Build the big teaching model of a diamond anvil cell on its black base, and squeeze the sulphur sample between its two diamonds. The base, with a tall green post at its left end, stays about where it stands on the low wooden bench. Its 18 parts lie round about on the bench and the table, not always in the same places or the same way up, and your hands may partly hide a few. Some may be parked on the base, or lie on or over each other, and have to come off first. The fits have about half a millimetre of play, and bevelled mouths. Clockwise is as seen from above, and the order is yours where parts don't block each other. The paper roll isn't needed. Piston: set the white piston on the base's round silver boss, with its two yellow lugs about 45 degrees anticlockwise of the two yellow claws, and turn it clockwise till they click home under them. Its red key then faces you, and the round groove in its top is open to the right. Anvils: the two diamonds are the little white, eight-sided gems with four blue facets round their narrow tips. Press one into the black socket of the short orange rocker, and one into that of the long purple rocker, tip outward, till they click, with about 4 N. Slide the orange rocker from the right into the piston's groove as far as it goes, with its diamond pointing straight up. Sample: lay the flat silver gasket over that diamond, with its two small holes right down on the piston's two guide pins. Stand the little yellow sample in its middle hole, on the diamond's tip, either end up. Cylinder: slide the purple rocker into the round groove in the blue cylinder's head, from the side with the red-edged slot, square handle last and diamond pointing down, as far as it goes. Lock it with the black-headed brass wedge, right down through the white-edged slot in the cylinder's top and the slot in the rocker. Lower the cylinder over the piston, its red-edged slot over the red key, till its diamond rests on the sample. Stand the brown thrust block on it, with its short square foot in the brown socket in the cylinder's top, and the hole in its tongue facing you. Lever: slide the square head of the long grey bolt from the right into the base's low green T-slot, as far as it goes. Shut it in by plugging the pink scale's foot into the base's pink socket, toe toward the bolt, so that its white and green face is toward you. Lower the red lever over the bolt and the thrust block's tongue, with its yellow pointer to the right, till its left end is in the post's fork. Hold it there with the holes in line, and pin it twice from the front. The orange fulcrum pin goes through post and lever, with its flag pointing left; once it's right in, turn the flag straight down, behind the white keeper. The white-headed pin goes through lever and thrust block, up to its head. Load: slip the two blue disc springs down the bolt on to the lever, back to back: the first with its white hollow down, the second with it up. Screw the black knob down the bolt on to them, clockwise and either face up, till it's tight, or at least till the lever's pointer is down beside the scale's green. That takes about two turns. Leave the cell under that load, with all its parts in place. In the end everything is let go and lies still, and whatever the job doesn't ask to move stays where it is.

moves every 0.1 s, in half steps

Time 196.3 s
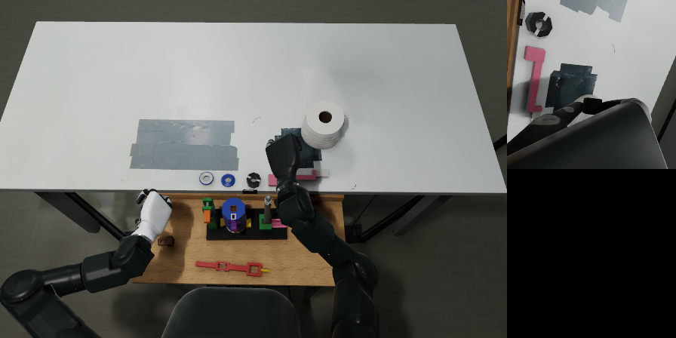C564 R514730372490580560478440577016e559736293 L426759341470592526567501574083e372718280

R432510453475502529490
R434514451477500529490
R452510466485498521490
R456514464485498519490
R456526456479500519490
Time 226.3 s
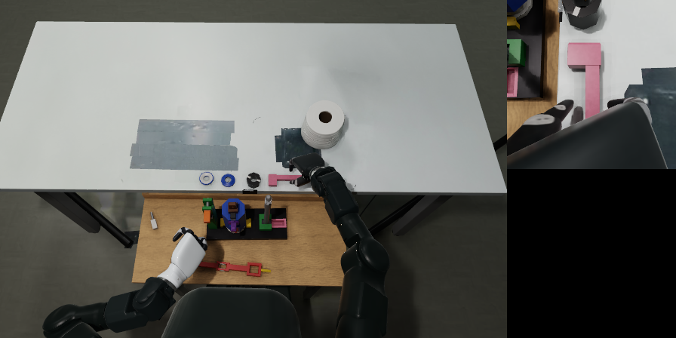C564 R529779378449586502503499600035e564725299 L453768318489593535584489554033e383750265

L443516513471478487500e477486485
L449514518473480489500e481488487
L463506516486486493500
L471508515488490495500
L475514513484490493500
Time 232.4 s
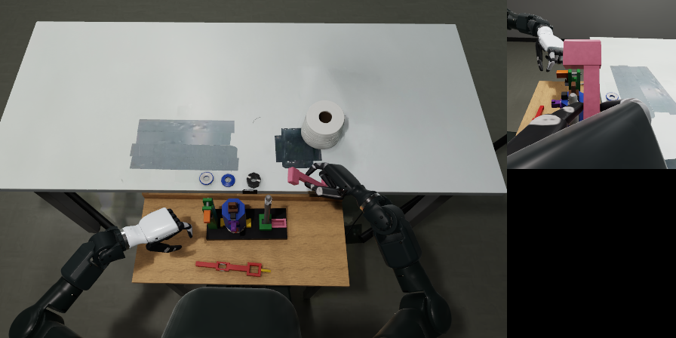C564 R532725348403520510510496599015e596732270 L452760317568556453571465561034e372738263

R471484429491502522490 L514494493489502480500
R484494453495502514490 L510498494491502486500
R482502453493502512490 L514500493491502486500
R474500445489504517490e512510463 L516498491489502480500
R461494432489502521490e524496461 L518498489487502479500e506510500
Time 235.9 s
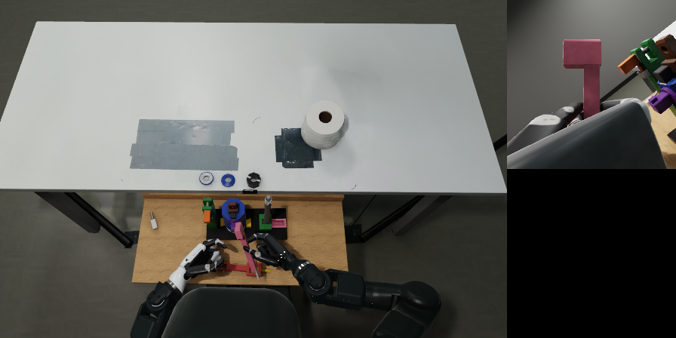C564 R492752315404486522509562578015e592731275 L476758314572432514509528595034e416775229

R500502500 L533502486466494494500
L532498489464496496500
Re501482516 L534494490466498498500e427476559
Re501482516 L534486494474502501500
L532482497482504501500
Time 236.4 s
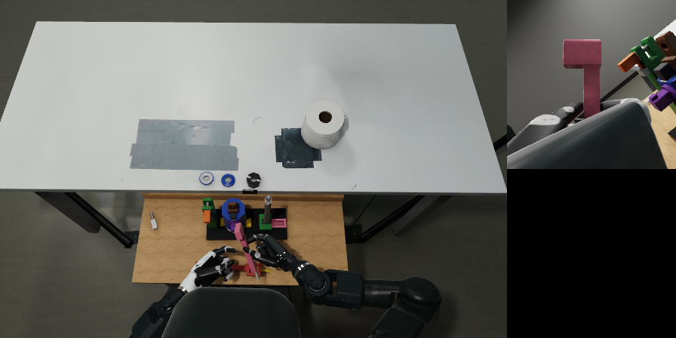C564 R492752314404486522508563577015e592729277 L483759315567437539506557582034e406772236

R502496504 L526482501488502501500e488492547
L522486499
L518484501
L516486501e491494530
L518488499e488490537
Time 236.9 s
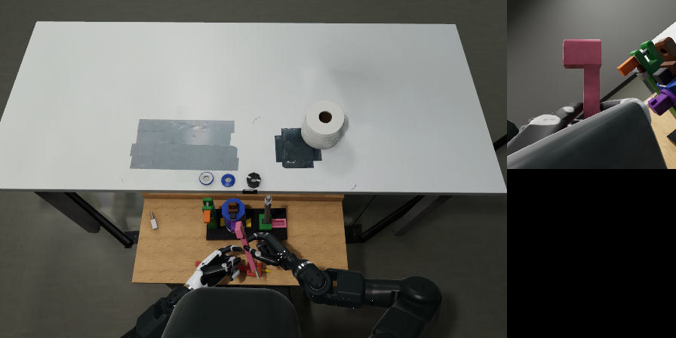C564 R492751315404485523509562578015e592728277 L487758316568440542505561579034e405771242

L520488499
L512490501
Re500490508 L506490500e491492520
Re498492508 L504494500e491492516
L502496500
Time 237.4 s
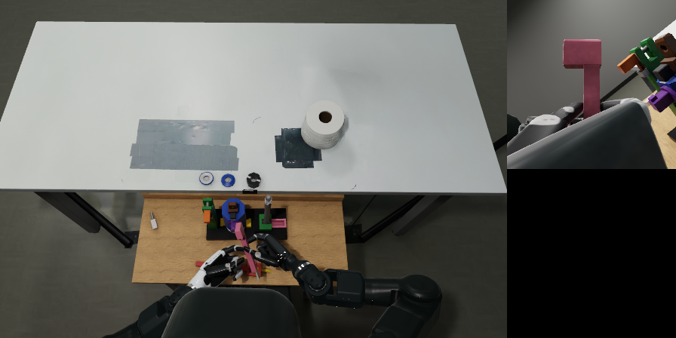C564 R492752314404485523509563577015e592727278 L489757315568439541506561579034e403769248

L500494500
L500494500
hold
hold
hold
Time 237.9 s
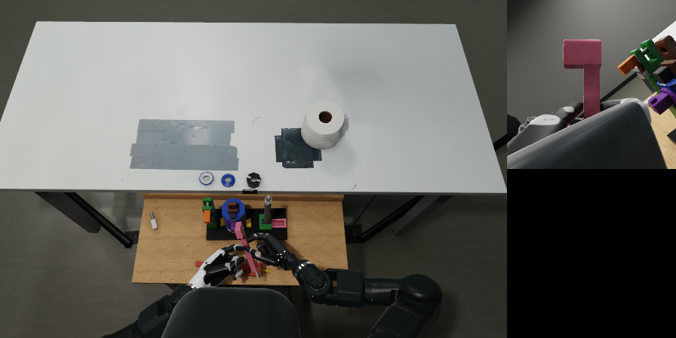C564 R492752315404485523509563578015e592727278 L489756316568439541506560580034e403769248

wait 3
L506498498
L512494495500498500500
L512494495
L516492495e493490532
L516494495e488486543
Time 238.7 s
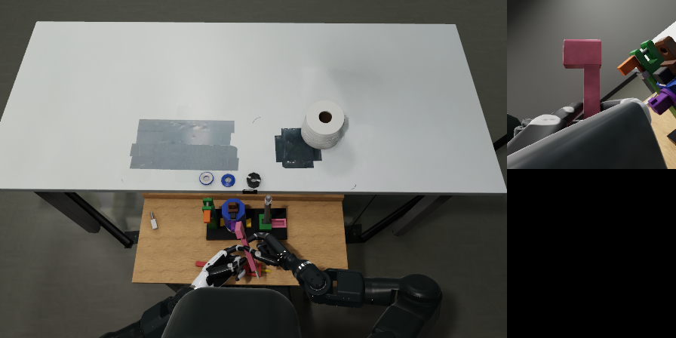C564 R492751315404485523509563578015e592727278 L491755315567439543505561579034e403769250

L516492495502500502500
L516490497
L512492497e501494522
L508494498e497492520
L504496498502502500465
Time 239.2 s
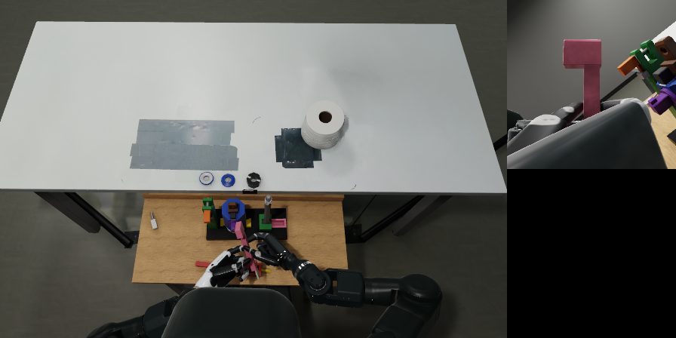C564 R492752315404485523509563578015e592727278 L493754314567439542504560580034e403768255

L500500500500500502465
L500500500500500500489
L502498500500502500489
L500500500500500500489
hold
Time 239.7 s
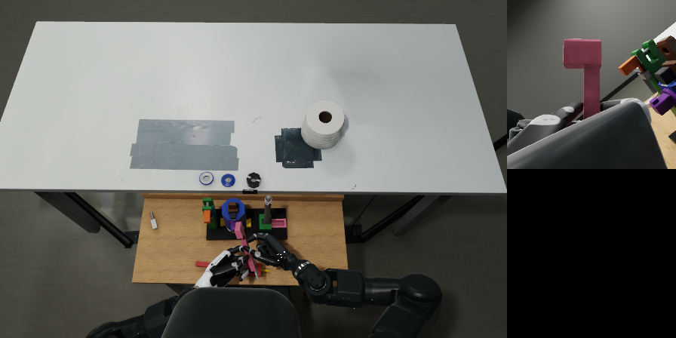C564 R492751315404485522508563577015e592727278 L493754315567439543504560580016e403767256

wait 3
R498500498
R494498496500498502490
R494498496500498502528
R496500496500498500528
R496500496500498500520
R494496494500498502506
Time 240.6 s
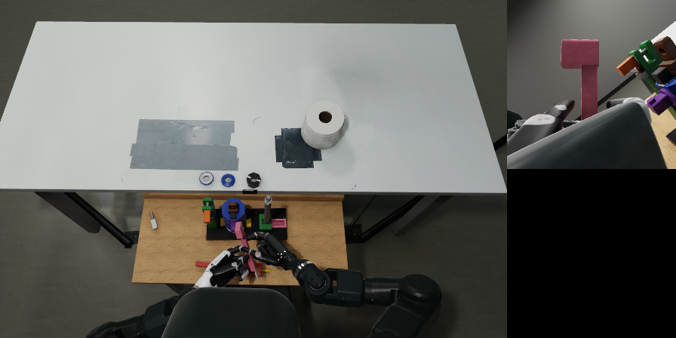C564 R492752315404485523509563577033e593727278 L493754315567439543504560580016e403767256

R494496494
R494496494
R496496494
R496498496
R498500496
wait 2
R524492501502498498500
R550488506
R577498511509498488500 L504496498512502503490
R589510514517496477500 L506496498524504507490e489488523
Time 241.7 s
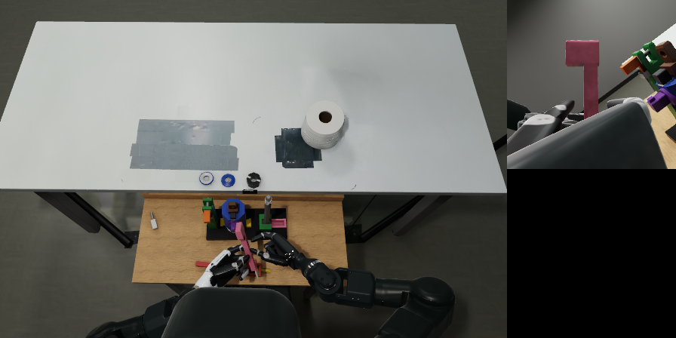C564 R497750314403486519506561579034e597723276 L494753314568438540504557582016e403767256

R577512515515496477500 L506500498522504507490e487486525
R579516514515496477500 L504502502524506509490
R581516512519494475500 L504496504528506509490
R575516513515498477500 L502500504522504509490
R575516513515498479500 L502500504522504509490
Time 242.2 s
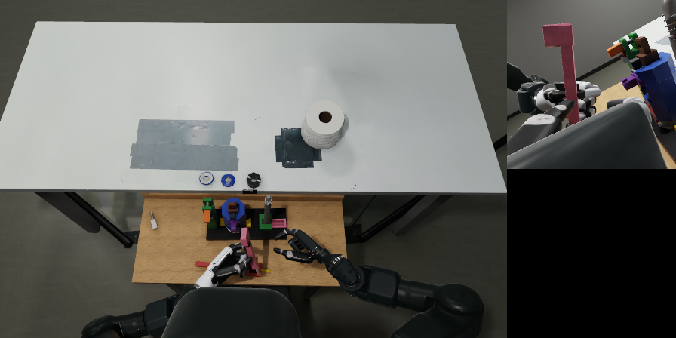C564 R515754315401503511511546588034e606712270 L496751312574436521506536593016e401765260

R578518508519494477500e528472465 L504498502526506509490
R573520511515496479500 L502498504522504509490
R575520511513498479500 L502498504522504509490
R578524506515494477500 L504496504527506511490
R572520507515496479500 L502498504522506509490
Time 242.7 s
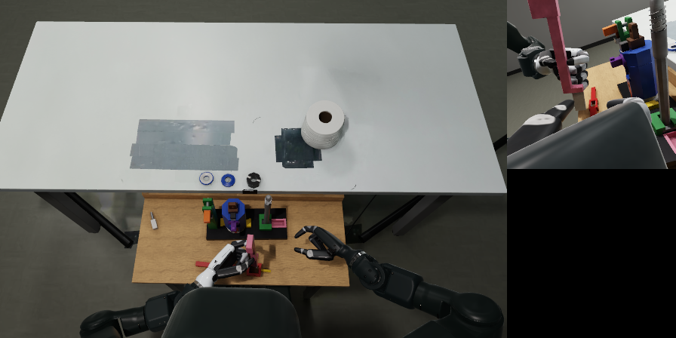C564 R530758317402519505511530595034e611706264 L498750310579439503509516598016e400763263

R574524505513496477500 L502496506522506509490
R576526501515494477500 L504496504525506511490
R572524503513496479500 L502496506522504509490
R574526503513496479500e513496469 L502496506523506511490
R576526503517494477500e513500467 L504496506527508513490
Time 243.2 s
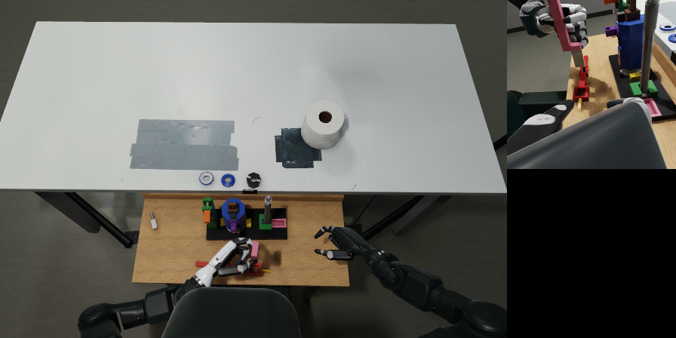C564 R545763318406535502507514599034e614703259 L500749308584448486514497599016e399760268

R570524503513498481500 L502494506523506511490
R570526499511496479500 L502494508525506511490
R572522503515494477500 L506492506531510515490
R566518505513496479500 L506492508535510518490
R556516503509498486500 L506492510535510518490e495478530
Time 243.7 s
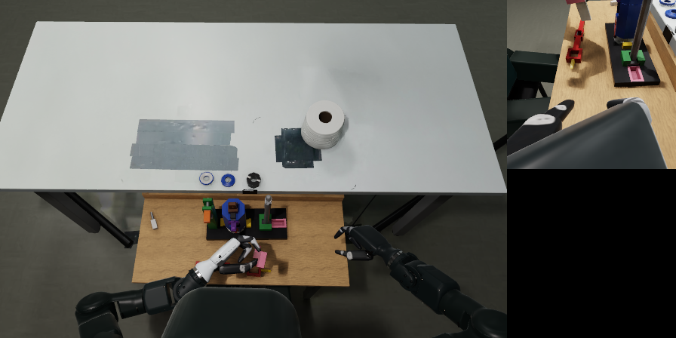C564 R559769318413550502503501600034e615703256 L502748306587464467525474593016e397756274

R530508501506500494500e503508486 L506494510535510520490e497478530
R516504501e503510486 L507492512533508521490
R508504498 L507490512533508521490
R506508494 L506490510533508521490
R504504498 L506490510533508523490
